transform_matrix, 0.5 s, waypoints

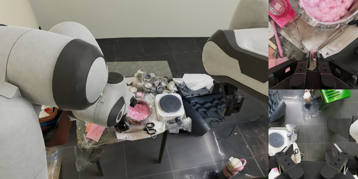R 323 -246 344, -4 -2 -100, -100 -3 4, 85. L 431 83 41, 1 1 -100, -59 -81 -1, 13. Camera -61 41 870, 65 -4 -76, -7 -100 -1
right matrix: 0.033 -0.998 -0.044 0.323 -0.999 -0.032 -0.021 -0.246 0.019 0.045 -0.999 0.344; gripper: 0.085
left matrix: 0.806 -0.592 0.006 0.431 -0.593 -0.806 0.006 0.083 0.002 -0.008 -1.000 0.041; gripper: 0.013

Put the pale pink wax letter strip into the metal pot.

left matrix: 0.806 -0.592 0.001 0.491 -0.592 -0.806 0.005 0.020 -0.002 -0.004 -1.000 0.108; gripper: 0.000
